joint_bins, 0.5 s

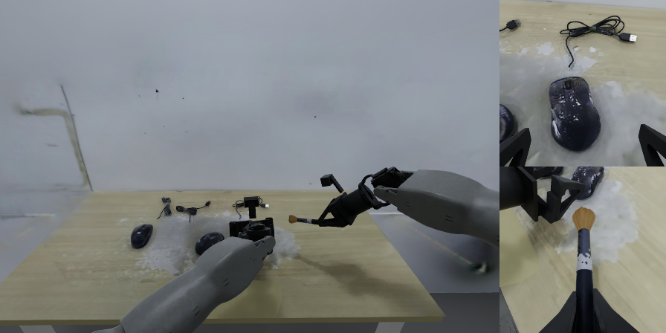R joints -84 -51 93 84 -73 -41 32, 711 -152 164, 25 62 -74, 81 -55 -19, 13. L joints 45 22 -55 -82 75 23 -59, 786 56 75, 84 10 -53, 13 -99 1, 89. Torso joints -440. Base. Camera 147 59 624, 89 0 -45, 0 -100 1

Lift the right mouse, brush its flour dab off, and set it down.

128 128 128 128 128 128 128 0 97 85 190 148 58 148 128 255 128 128 128 128
